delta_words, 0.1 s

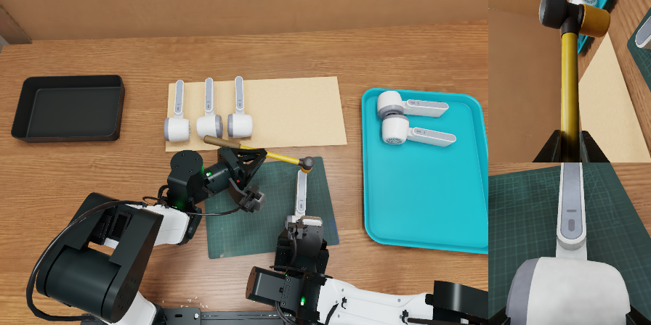R 103 763 122, 8 62 78, 99 1 -11, 51. L 19 685 272, 83 20 52, -8 96 -26, 13. Camera 801, -2 94 35, 100 2 0

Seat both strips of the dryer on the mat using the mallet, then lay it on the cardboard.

R close 11 L left 27 up 30 away 6 tipaway 3 ccw 4 close 13
